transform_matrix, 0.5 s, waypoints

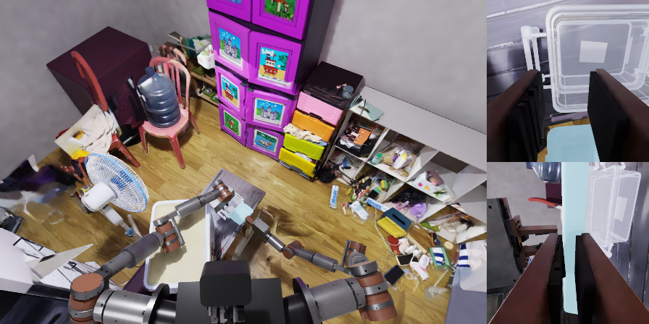R 454 -83 118, 73 67 -16, -12 -10 -99, 6. L 536 48 126, 5 -5 -100, 68 -73 7, 24. Camera -94 -34 1548, 54 -2 -84, -5 -100 0
right matrix: 0.673 -0.122 0.730 0.454 -0.740 -0.101 0.665 -0.083 -0.008 -0.987 -0.158 0.118; gripper: 0.006
left matrix: 0.733 0.679 0.049 0.536 0.681 -0.731 -0.049 0.048 0.003 0.069 -0.998 0.126; gripper: 0.024

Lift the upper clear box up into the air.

right gripper: 0.000
left matrix: 0.720 0.692 0.050 0.533 0.694 -0.719 -0.043 0.060 0.006 0.065 -0.998 0.080
